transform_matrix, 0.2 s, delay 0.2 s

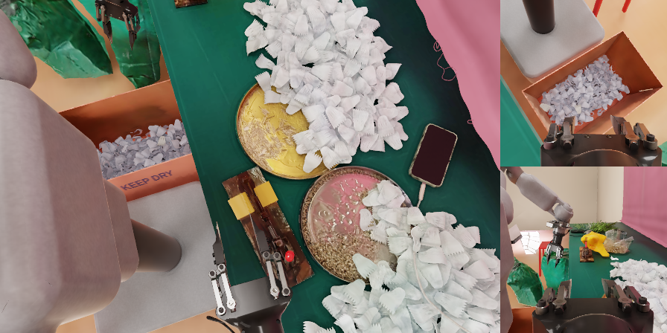R 268 -97 302, 6 97 -25, 100 -6 -1, 45. L 131 485 54, -28 -13 -95, -82 55 17, 52. Camera 268 -161 744, 10 30 -95, 95 -32 0
right matrix: 0.022 0.998 0.056 0.268 0.254 -0.060 0.965 -0.097 0.967 -0.007 -0.255 0.302; gripper: 0.045
left matrix: -0.498 -0.820 -0.283 0.131 -0.827 0.547 -0.128 0.485 0.260 0.170 -0.951 0.054; gripper: 0.052

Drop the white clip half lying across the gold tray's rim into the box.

left matrix: -0.431 -0.871 -0.236 0.160 -0.876 0.467 -0.123 0.488 0.217 0.154 -0.964 0.066; gripper: 0.053
